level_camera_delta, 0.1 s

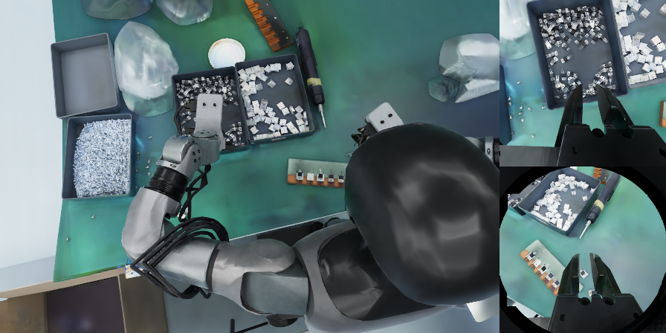R 241 658 255, -43 71 56, 78 -1 62, 15. L -79 681 266, 2 86 51, 100 1 -6, 19. Camera 756, 0 96 27, 100 0 0

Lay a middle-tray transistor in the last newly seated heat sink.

R500500500500500500499 L447524507499489500501
